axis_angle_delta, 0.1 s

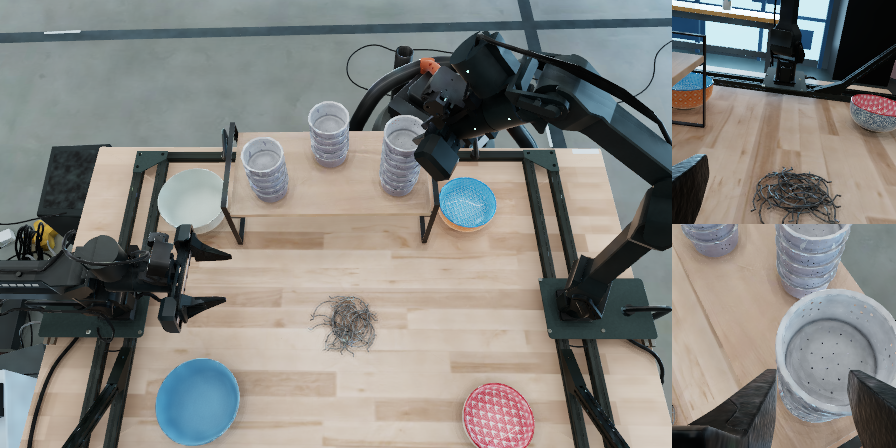R 186 -126 360, 31 55 -77, 87 -49 1, 29. L 1 217 199, 0 -100 -8, -99 -1 15, 80. Camera -298 4 1022, 44 2 -90, 0 -100 -2

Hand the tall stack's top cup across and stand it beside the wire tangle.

right position: 0.1 0.5 -0.6; rotation: 0.01 -0.07 1.00 0.3; gripper: 2.8
